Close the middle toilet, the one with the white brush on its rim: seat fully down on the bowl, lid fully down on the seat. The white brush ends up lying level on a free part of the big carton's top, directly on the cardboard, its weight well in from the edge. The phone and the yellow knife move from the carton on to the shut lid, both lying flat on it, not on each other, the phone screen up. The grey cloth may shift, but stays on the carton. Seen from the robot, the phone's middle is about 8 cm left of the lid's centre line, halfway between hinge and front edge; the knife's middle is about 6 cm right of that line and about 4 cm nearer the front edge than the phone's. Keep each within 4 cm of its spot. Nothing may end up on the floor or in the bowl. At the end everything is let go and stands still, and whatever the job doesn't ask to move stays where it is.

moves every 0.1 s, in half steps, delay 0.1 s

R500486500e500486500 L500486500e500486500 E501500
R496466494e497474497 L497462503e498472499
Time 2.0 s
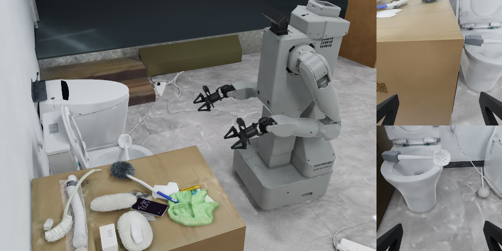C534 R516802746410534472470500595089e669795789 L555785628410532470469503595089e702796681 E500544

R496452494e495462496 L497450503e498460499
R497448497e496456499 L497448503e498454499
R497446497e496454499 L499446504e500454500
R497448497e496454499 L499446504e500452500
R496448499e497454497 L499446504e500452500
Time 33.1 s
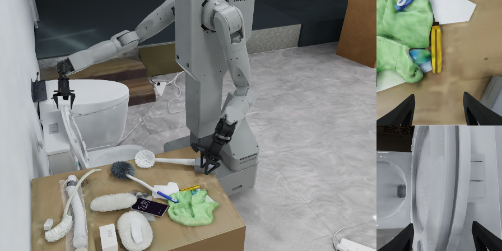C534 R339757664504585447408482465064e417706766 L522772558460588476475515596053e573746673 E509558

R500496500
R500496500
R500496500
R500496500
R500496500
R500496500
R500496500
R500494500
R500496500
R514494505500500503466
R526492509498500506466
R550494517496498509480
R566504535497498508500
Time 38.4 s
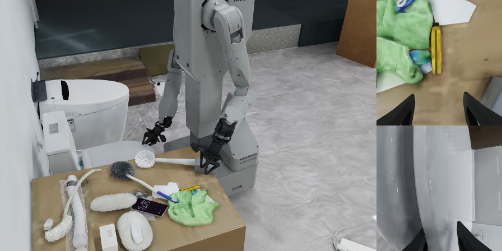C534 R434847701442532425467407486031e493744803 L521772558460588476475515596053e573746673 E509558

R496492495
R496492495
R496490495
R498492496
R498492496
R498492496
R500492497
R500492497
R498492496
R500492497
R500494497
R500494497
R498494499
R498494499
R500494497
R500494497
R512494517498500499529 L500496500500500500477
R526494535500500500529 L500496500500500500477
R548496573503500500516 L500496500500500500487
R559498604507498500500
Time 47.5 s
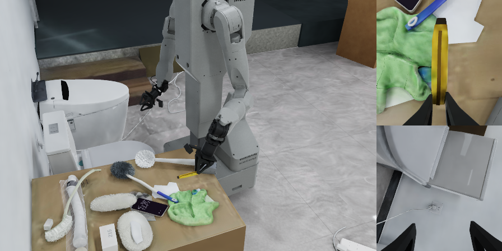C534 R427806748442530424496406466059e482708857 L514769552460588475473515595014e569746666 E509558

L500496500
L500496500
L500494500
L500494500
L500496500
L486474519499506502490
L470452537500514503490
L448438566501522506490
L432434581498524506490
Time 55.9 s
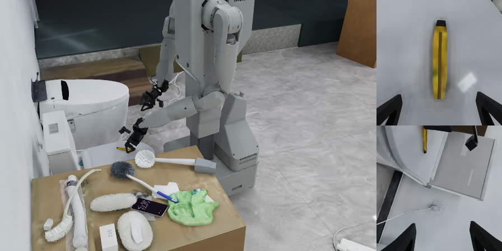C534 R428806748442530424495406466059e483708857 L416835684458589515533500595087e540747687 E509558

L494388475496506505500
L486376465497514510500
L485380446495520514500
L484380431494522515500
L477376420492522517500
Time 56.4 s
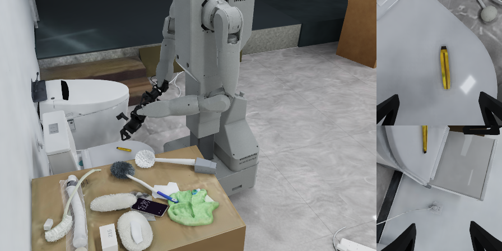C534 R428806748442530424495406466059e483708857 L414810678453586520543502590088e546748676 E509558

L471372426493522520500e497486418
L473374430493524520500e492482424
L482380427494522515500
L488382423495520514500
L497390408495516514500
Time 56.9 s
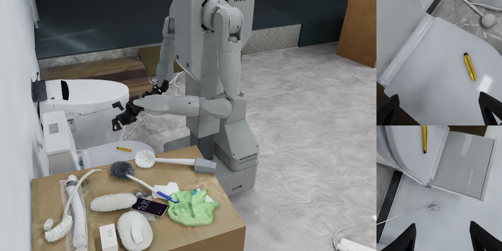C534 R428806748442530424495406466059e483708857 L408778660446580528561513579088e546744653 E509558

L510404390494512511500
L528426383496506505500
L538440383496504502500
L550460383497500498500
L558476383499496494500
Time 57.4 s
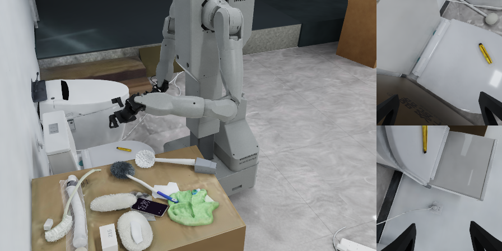C534 R428806748442530424495406466059e483708857 L415761631444578529564518575088e551738634 E509558

L563488382500492493500
L570500387500490490500
L573506390500490490500
L573508390500490490500
L573508390501488488500
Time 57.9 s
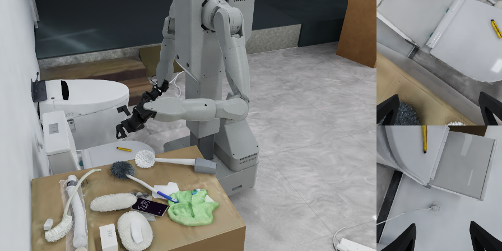C534 R428806748442530424495406466059e483708857 L428757605446580525559515579088e559732623 E509558

L571504386501488488500
L571504386502490491500
L571504386502490491500
L571506386501488488500
L571504386501488488500
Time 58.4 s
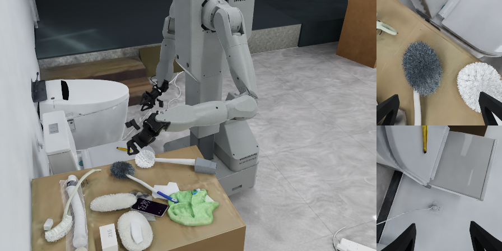C534 R428806748442530424495406466059e483708857 L446759573450584520551509586088e567724614 E509558

L568500386502490491500
L569498382500490490500
L569498382500488490500
L566492382502488491500
L566490382502488491500
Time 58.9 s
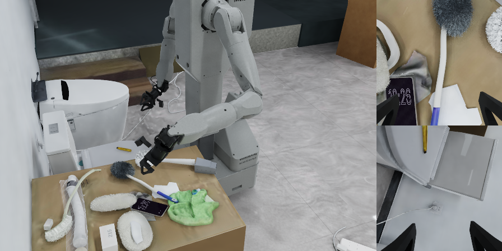C534 R428806748442530424495406466059e483708857 L464760545456588518543504590088e570715605 E509558

L566492379500488493500e491450456
L556506385500488493500
L552518387499488492500
L514540431499492494500
L480562483
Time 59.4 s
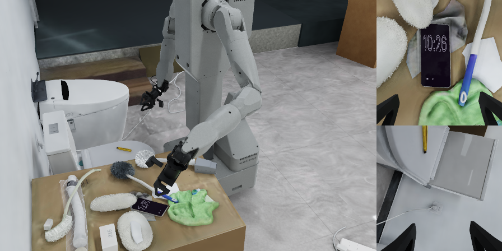C534 R428806748442530424495406466059e483708857 L478763519461591513535502594088e566707598 E509558

L465562514
L467552520
L484524508
L492502501
L499490494
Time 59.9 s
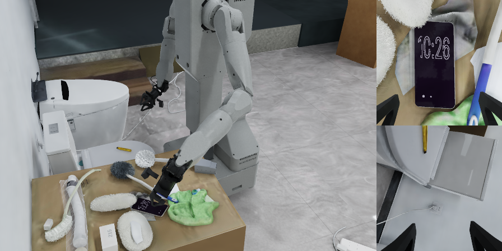C534 R428806748442530424495406466059e483708857 L472777522461591515535499594088e557711599 E509558

L499490494
L500494497
L498494499
L500496500
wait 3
L500496500
L500496500
L500496500
L500496500
L500496500
L493524502
L485552504
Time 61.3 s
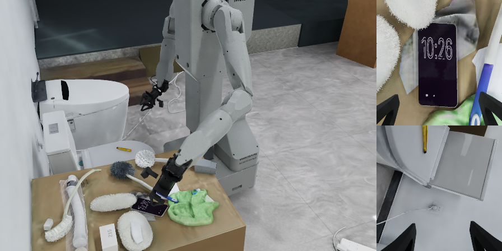C534 R428806748442530424495406466059e483708857 L472776520461591514535500594088e556711599 E509558

L478562506502496501500
L468564519
L472550517
L477532508
L481518506
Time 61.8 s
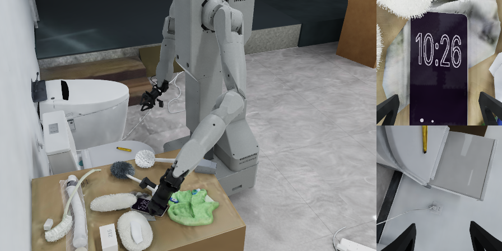C534 R428806748442530424495406466059e482708857 L468791522460591514534500594088e548713601 E509558

L484510501
L492504501
hold
hold
hold
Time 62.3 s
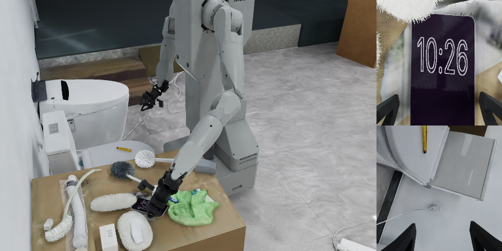C534 R428806748442530424495406466059e482708857 L467793521460591514533501594088e544713602 E509558

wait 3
L499496502
L500496500
L500496500
L500496500
hold
L500496500
L500496500500500500460
L500496500500500500460
L500496503501500498460
L499496502500500500460
L500496500500502500460
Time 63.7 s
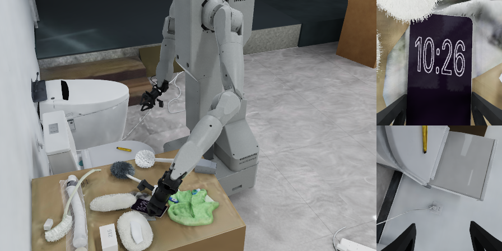C534 R428806748442530424495406466059e482708857 L467793521460591513533501594068e544713602 E509558

L500496500500500500460
L500496500
L500496500
L498486499496500492490
L498476499494500485490
L504470498493500480490
L505468496493500480490
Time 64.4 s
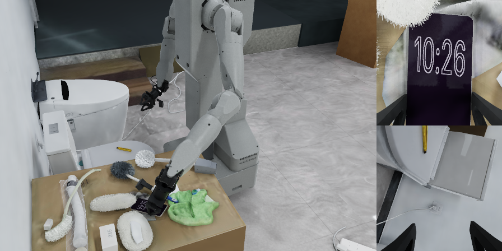C534 R428806748442530424495406466059e482708857 L466792522466593511533500594068e544713601 E509558

L514472491494500485490
L526476485496500489490
L534480481496500495490
L537480478
L534476481499498502490
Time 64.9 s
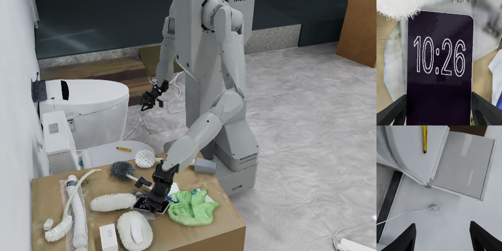C534 R428806748442530424495406466059e482708857 L471789520477597508534500594068e548712600 E509558

L528468486501500506490
L516448489502500511490
L513436490502500514490
L508426489504500515490
L507426490502500514490
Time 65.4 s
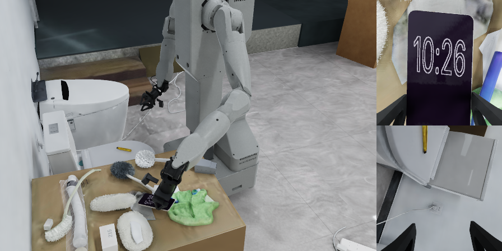C534 R428806748442530424495406466059e482708857 L476779519469594512533499594068e556710599 E509558

L505452494501500508490
L502478497
L501492498
L500492497
L500492497
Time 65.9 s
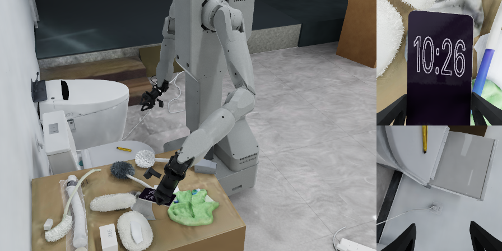C534 R428806748442530424495406466059e482708857 L477774518466593512533500594068e559709598 E509558

L500490497
L498492499
L500492497
L498492499
L498492499
L498492499
L500494500
L500494500
L500496500
hold
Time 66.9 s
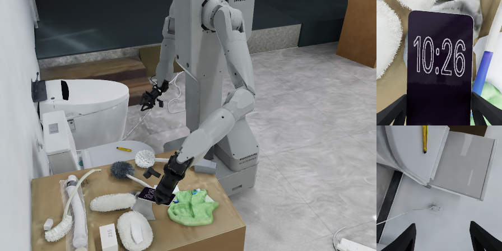C534 R428806748442530424495406466059e482708857 L476774519465593512533500594068e560709598 E509558

hold
L492474517499504504490
L484450535500508507490
L466430565499514512490
L458432583497516510490
L442454604499516512490
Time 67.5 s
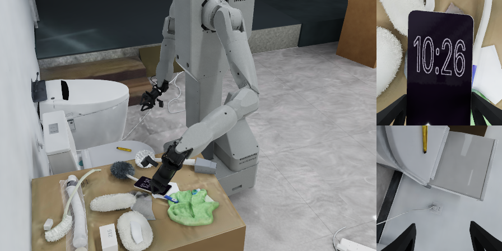C534 R428806748442530424495406466059e482708857 L471763526460591513539504592068e564710599 E509558

L434478611500514510490
L430494613500510510490
L425504616500510510490
L425506616501512508490
L425502614501512508490
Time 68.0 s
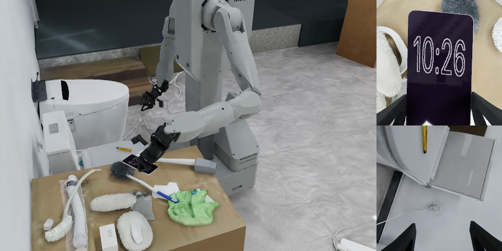C534 R428806748442530424495406466059e482708857 L453759555454587517549509587068e567716606 E509558

L423498612500510510490
L421492608499510512490
L423494610500510513490
L421492608500510513490
L420490610500510510490e461522528
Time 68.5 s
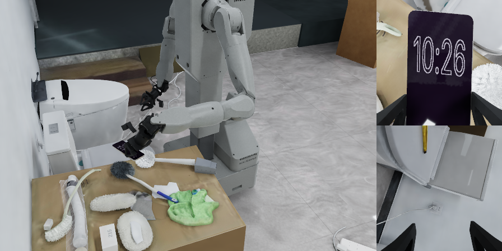C534 R428806748442530424495406466059e482708857 L435760581449583521555513582068e561725614 E509558

L418488609500510510490e457520528
L418486606499510512490
L419488604500508513490
L424502611500506510490
L429516614501504508490
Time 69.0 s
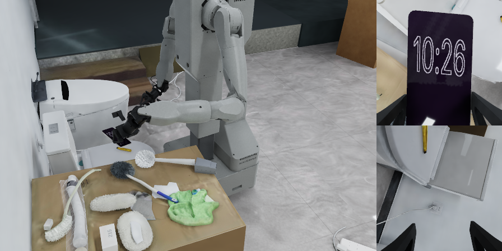C534 R428806748442530424495406466059e482708857 L417762608444579525560518578068e551732623 E509558

L440538610503498502490
L450554607504494498490
L468578593503486492490
L485594584506482489490
L504608568506476485490
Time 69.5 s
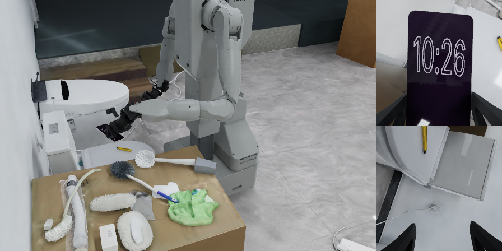C534 R428806748442530424495406466059e482708857 L406777631444580521554516583068e544739639 E509558

L515620564506476482490
L522624554507474480490
L525622554507474480490
L526622549506472482490
L522618551508474483490
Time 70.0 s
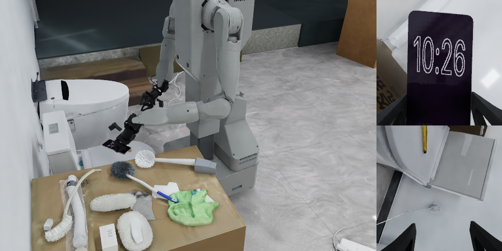C534 R428806748442530424495406466059e483708857 L412806640454588512536506593068e542745656 E509558

L515614546508482486490
L510604537504488491490
L500580523502494497490e465496546
L496560515e466494532
L490540510
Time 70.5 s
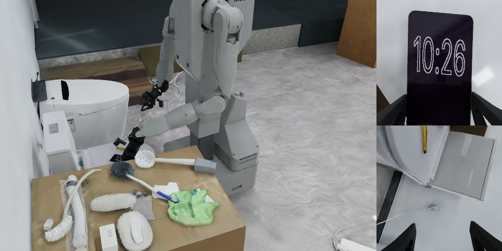C534 R428806748442530424495406466059e483708857 L418835646461592509523500597068e537747670 E509558

L487528508
L486516505
L488510506
L489502504
L489496504
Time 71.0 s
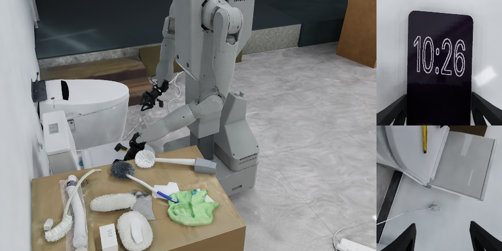C534 R428806748442530424495406466059e483708857 L417841647461592509523500597068e533746672 E509558

L489490504
L490490503
L490490503
L490490503
L492490504
L495492504
L499494502
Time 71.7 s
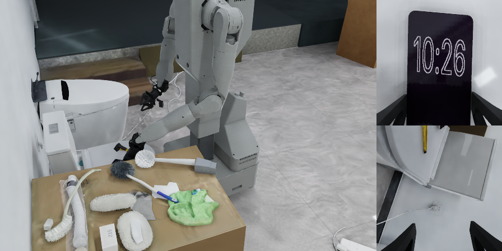C534 R428806748442530424495406466059e483708857 L416841647460591509524500597068e532746672 E509558

L499494502
L500496500
L500496500
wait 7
L500496500498500499522
L500496500498500499522
L501496498501498498520
L503498500501498498505
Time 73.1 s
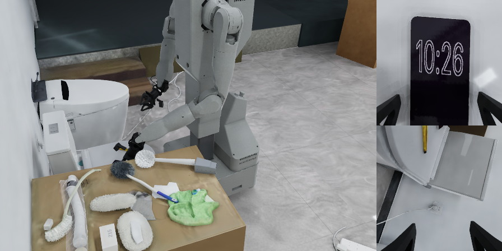C534 R428806748442530424495406466059e483708857 L415840647460591509524501597088e532746672 E509558

L503500502
L504500501
L504498501
L503474500
L503452500
L508416496501502506500
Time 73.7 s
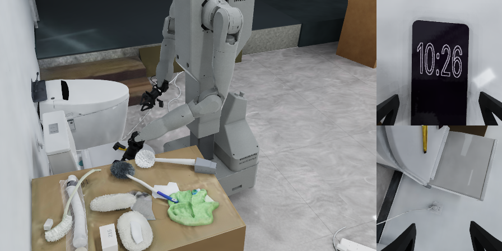C534 R428806748442530424495406466059e483708857 L414835648459591510522500597088e535747672 E509558

L520398493502504507500
L550394480502506511500
L565394474501508516500
L575394474502508517500
L574396478505510516500
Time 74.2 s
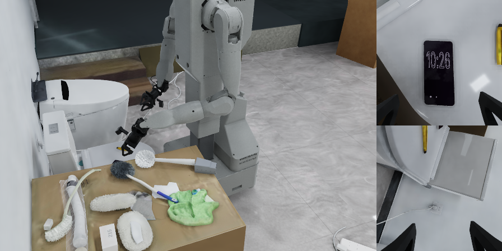C534 R428806748442530424495406466059e483708857 L422808645450585515528500596088e552747668 E509558

L566400482505510516500e586488489
L556406482504508515500e574488495
L545426486500506513500
L534440501503506510500
L522468501502504504500
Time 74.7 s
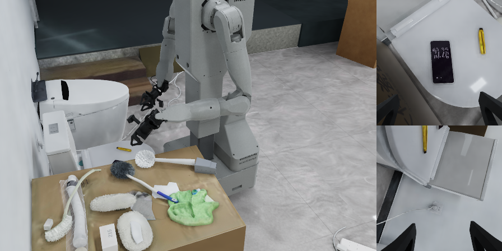C534 R428806748442530424495406466059e483708857 L434788640441579520534501594088e568746664 E509558

L511490498
L503496500
L502496501
hold
hold
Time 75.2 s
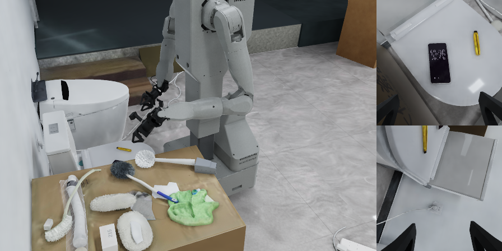C534 R428806748442530424495406466059e483708857 L435785640440577521534501594088e571745663 E509558

L500496500
L500496500
L500496500
L500496500
L500496500
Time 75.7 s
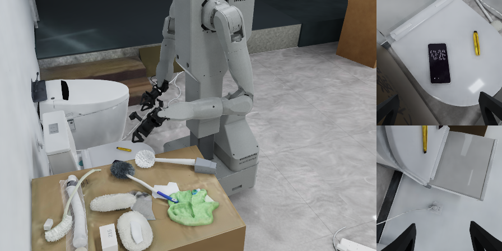C534 R428806748442530424495406466059e483708857 L435785640440577521534501594088e571745663 E509558

L500496500
L500496500
L500496500
L500496500
L500496500
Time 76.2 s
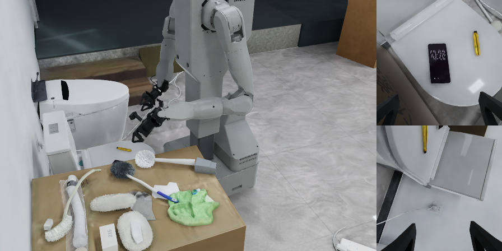C534 R428806748442530424495406466059e483708857 L435785640440577521535501594088e571745663 E509558

L500496500
L500494500
L500496500
hold
L500496500
L500494500
L500496500
done
